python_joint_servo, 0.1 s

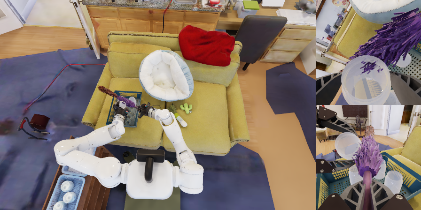R joints -66 -85 61 -86 2 33 40, 530 169 204, 43 82 -37, 89 -46 1, 4. L joints 18 -16 16 -120 -48 31 43, 544 286 219, 91 7 -40, -29 -57 -77, 64. Camera -109 -45 1403, 49 3 -87, 6 -100 0
right.servo_j([-1.146, -1.482, 1.065, -1.504, 0.037, 0.576, 0.693])
right.gripper.move(0.004)
left.servo_j([0.310, -0.284, 0.283, -2.097, -0.846, 0.547, 0.745])
left.gripper.move(0.064)

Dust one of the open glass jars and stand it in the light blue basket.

right.servo_j([-1.206, -1.410, 1.096, -1.602, 0.059, 0.585, 0.726])
right.gripper.move(0.000)
left.gripper.move(0.023)
